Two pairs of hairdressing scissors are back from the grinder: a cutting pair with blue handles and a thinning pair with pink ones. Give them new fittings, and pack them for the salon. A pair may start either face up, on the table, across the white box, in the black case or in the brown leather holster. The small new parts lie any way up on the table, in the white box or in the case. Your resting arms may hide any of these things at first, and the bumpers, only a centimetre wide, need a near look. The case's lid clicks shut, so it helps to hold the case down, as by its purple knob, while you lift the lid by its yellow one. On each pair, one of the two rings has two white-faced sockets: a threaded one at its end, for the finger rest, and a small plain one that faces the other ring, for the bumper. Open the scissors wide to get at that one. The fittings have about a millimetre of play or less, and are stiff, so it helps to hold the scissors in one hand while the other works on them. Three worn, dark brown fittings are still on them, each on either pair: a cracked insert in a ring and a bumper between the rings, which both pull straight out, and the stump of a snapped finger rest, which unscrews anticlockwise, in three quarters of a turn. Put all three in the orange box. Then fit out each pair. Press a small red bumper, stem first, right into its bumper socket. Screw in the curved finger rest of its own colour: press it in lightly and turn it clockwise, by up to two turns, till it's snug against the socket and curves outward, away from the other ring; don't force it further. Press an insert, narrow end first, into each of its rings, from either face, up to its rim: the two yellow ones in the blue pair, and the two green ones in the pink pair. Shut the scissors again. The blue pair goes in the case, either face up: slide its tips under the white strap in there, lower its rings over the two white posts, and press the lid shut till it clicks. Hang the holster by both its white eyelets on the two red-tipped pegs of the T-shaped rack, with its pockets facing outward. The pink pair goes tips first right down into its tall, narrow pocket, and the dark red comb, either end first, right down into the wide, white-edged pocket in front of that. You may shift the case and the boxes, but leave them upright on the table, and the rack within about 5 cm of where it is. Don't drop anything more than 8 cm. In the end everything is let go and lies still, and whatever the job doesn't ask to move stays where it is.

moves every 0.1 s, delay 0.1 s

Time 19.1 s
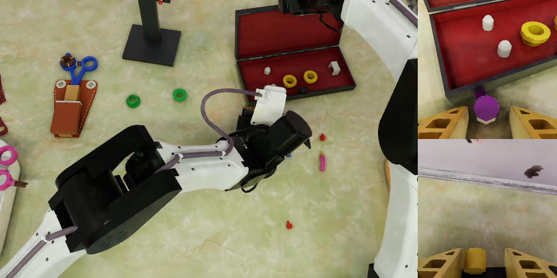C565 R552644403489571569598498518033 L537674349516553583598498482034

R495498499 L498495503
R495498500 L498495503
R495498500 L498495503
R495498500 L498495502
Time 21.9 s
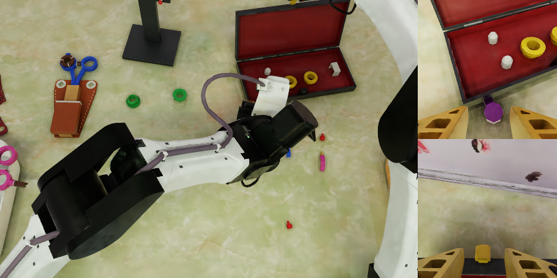C565 R551635402486573566598501521033 L535666348514555582598501482034

R501495503 L503497504502499498500
R501497502 L502498503
hold
L500503500
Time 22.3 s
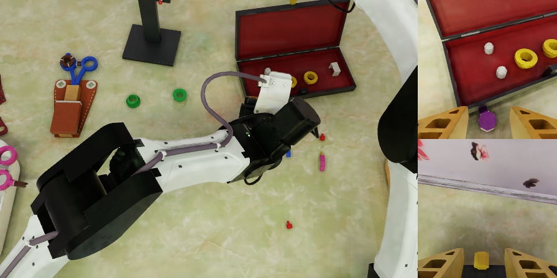C565 R551633403486571569598500520033 L536663349516553583598499483034

L499505500
R500501498 L499505500
R500501498 L499505500
R500501498 L499505499
R500501498 L499505499
R500501498 L499505499
L499505499
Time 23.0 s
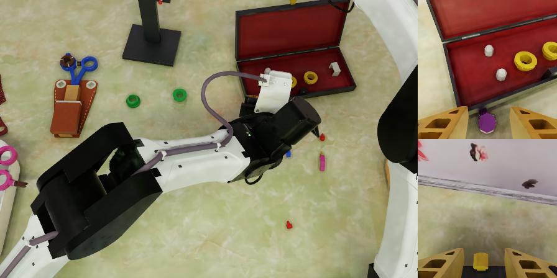C565 R551633403487571569598499520033 L536663349515552584599498483034

L499505499
L499505499
L499505499
L487494507498499502500
L475483514497499503500
L454483524495498504500
L435482533492498505500
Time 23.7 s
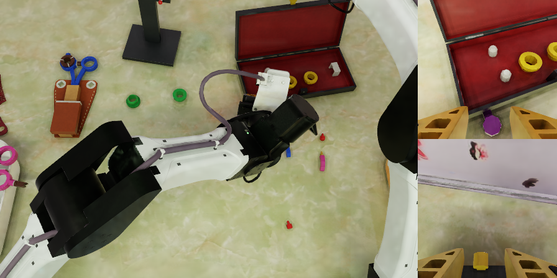C565 R551634403487571569598499520033 L534663351514553584599500484034

L421490533491498506500
L419502529490500506500
L421508518488502506500
L425506512488504504500
